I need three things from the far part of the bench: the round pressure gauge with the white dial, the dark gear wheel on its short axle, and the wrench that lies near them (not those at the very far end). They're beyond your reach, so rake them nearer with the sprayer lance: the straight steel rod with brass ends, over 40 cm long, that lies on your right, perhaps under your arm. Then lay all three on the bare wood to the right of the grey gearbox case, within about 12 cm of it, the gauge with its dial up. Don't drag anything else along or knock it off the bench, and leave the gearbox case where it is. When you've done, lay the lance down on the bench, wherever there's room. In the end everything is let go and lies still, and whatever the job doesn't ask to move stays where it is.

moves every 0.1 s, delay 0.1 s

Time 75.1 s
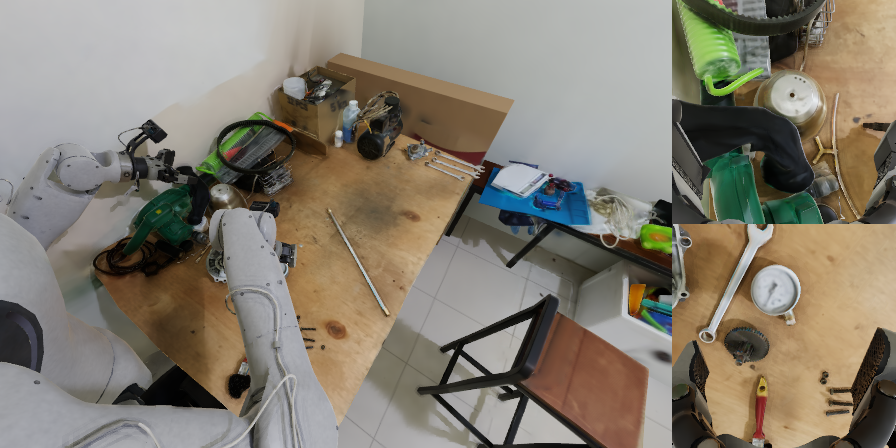C553 R457665343500594534600501497108e482611247 L389643406558556559572499431121e311639309

hold
hold
hold
hold
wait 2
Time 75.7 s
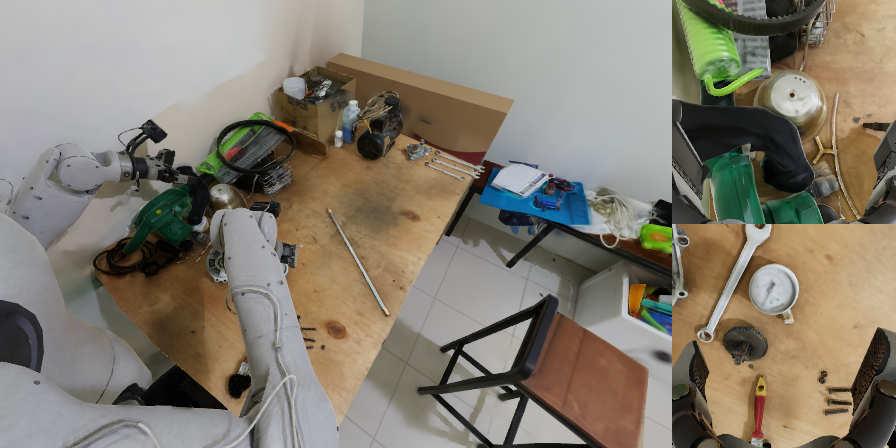C553 R458665343500594534600501497108e483611247 L389643406558556559572499431121e311639309

hold
hold
hold
hold
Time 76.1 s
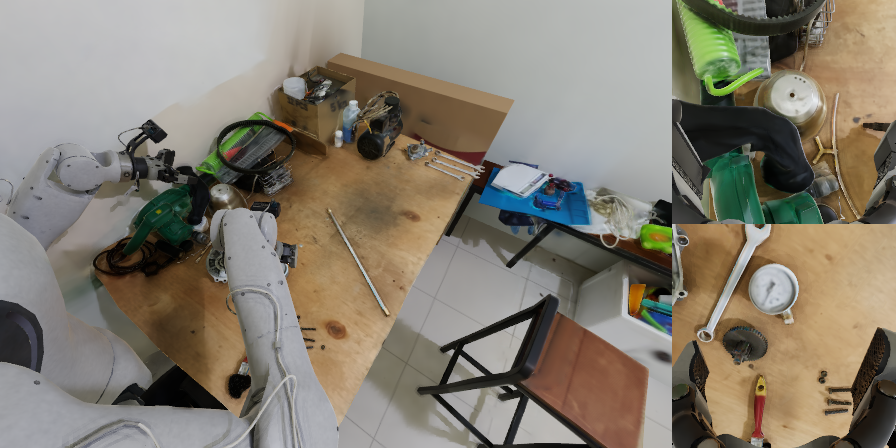C553 R458665343500594534600501497108e483611247 L389643406558556559572499431121e311639309

hold
hold
hold
hold
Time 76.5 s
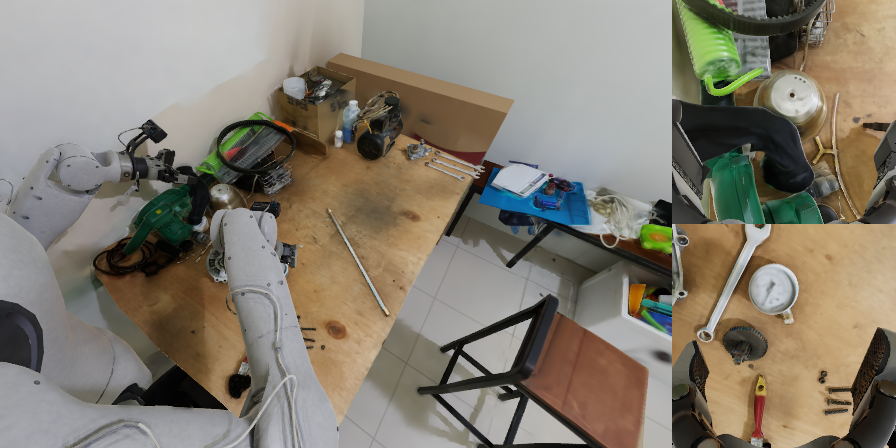C553 R458665343500594534600501497108e483611247 L389643406558556559572499431121e311639309

done
